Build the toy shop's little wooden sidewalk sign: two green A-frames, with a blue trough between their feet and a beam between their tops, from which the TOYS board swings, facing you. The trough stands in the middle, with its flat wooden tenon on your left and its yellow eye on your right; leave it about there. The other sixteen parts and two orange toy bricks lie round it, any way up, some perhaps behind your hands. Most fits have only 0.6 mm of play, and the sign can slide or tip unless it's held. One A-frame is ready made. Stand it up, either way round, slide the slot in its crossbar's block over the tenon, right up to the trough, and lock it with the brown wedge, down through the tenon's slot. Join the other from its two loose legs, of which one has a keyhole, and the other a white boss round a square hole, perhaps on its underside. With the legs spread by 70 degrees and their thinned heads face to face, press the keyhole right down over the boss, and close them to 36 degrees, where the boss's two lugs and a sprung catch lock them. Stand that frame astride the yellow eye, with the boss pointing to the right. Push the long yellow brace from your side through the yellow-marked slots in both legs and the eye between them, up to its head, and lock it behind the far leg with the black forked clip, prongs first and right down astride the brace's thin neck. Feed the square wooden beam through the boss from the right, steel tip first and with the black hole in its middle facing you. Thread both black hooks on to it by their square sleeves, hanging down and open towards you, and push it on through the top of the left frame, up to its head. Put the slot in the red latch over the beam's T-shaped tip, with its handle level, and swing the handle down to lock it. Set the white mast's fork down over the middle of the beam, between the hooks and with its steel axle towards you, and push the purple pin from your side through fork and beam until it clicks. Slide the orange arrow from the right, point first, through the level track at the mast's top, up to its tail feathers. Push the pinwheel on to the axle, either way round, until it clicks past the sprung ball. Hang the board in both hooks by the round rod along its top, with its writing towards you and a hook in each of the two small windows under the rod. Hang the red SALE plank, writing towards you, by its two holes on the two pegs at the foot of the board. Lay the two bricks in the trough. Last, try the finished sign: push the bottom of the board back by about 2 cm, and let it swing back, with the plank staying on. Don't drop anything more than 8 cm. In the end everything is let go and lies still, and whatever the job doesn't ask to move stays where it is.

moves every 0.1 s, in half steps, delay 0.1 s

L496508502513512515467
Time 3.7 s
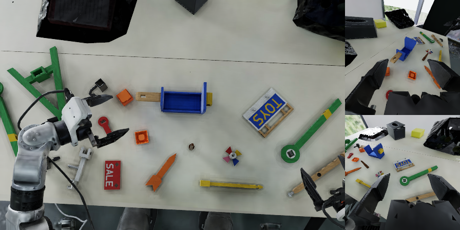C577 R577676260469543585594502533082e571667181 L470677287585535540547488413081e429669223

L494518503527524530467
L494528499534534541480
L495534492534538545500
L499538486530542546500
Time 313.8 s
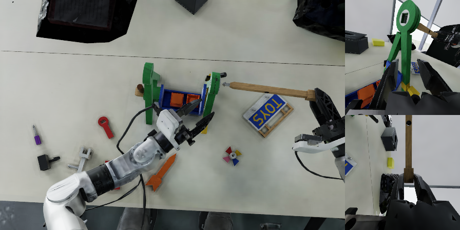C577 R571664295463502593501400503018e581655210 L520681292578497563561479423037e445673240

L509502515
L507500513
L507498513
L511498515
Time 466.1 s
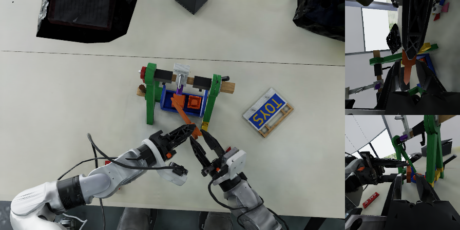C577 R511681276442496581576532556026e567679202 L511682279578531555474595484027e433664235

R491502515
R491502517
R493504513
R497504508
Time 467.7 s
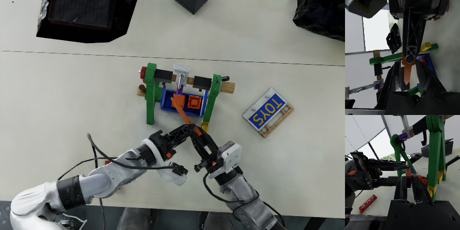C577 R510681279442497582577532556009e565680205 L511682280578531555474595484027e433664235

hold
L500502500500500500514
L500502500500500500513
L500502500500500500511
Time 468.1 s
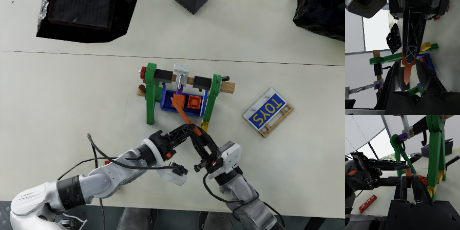C577 R509681279442496581576532556009e565680205 L511682280578531555474595484032e433664235

R504502502
R504502502
R504502502
R502502502
R502502502
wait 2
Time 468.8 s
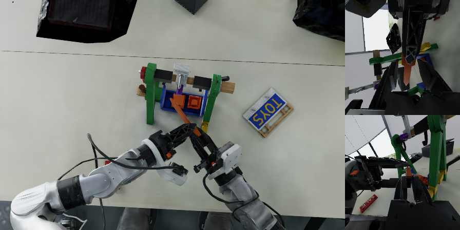C577 R509681279442496581576532556009e565680205 L511682280578531555474595484037e432664235

hold
L479492486
L457484472
L465462467499500486489
L488446473496502472489
R529482506505480492492 L515428489492500453493
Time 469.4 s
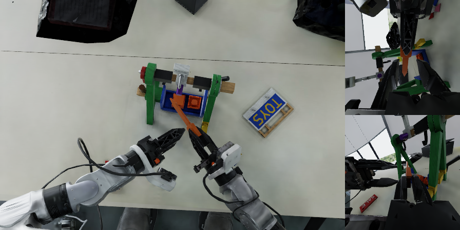C577 R509681279442496581576532556009e566679205 L505680276578529556477596483032e428661231

R555464509508458481492 L526422502489496443500
R553450507509444483492 L529418512486492433500
R528442500505440493492 L520422518484490433500
R534436501508444495492 L506432528482486435500
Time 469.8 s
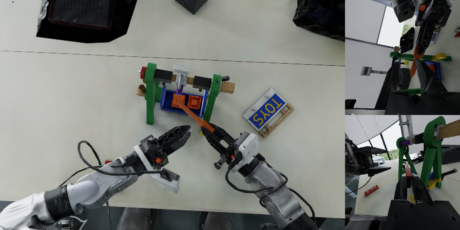C577 R516676279423500564562520576009e574670210 L509667276582504557511596476028e429664230

R557432505511448491492 L499438534480482437500
R581424509515464489492 L491446539477480440500
R591420510517476490492 L486454543475478442500
R593408508519484492492 L482462544473476444500e550550494
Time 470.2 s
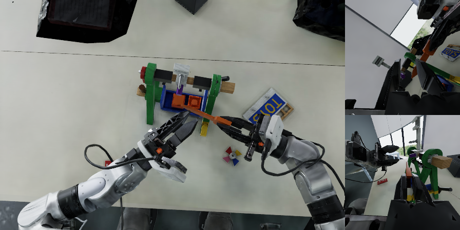C577 R524665279407502537537510592009e578661217 L509657282573481566549581469028e435672230

R589396506522486494492 L482466544473474444500e556550495
R550392518514482501492 L480468544471474444500
R513394529509476507492 L480474542469476446500
R474428546497476508492 L483478538465476449500
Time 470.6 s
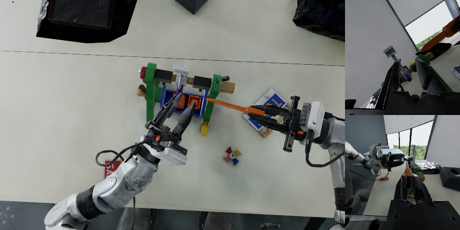C577 R535648281403502525525497597009e578653223 L506651289553471580578553467028e445680229

R459470556486480503492 L487484533464476451500
R473496559486490501492 L488498525460476457500
R497504556490500499492 L490512519456476462500
R514504541494506499492 L493530509453478472500
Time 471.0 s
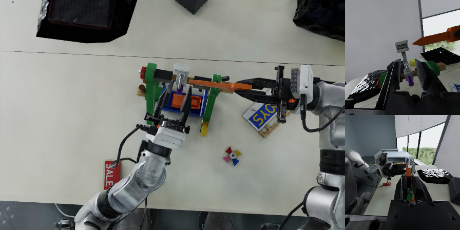C577 R527641290401500512512501599009e569649238 L503650295530479593595519473028e459685230

R514500527 L498540500454480478500
R511496513 L502534496467488489500
R505492506 L507520493479496494500
R504490502 L509504493492502499500
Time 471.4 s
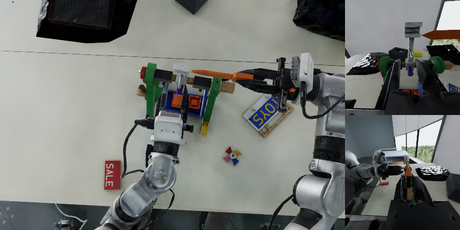C577 R529643294401501514514503599009e565647242 L501657296515500599599501485028e471686229

R502488500 L513496493
R502488502 L515492493502506500500
R502488502 L515490493504506500500
R502490502 L517490490504506500500
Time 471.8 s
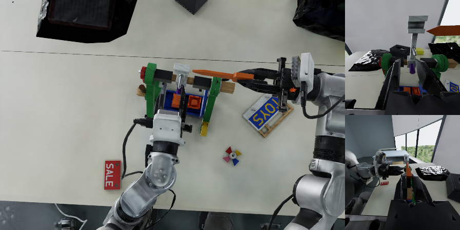C577 R529642294401502514514503599009e564647242 L500658296514504599599500486028e472686229

R500492500 L517490490504508500500
R500494500 L513492493502506500500
L510494495
L506500497
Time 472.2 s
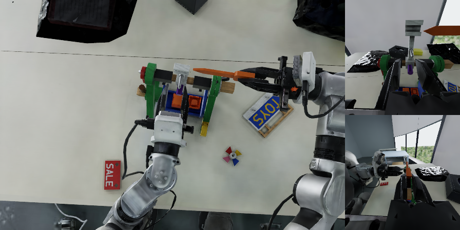C577 R529641294401501514514503599009e564646243 L501656295515502599599500485028e472685229

hold
hold
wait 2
L503500514504502498500
L508498527508502497500
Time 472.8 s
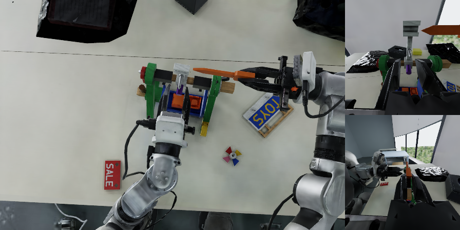C577 R529641294401501514514503599009e564646243 L502656295516502599599500484028e472685230

L509500535508502499500
L505498534
L501498530
L498500520
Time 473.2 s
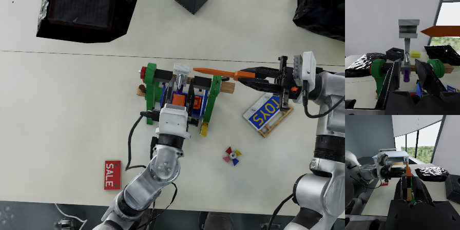C577 R529641294401501514514503599009e564646243 L505656300519499598598500481028e472685231

L497500516502498500500
L497498516
L498498520
L496498520
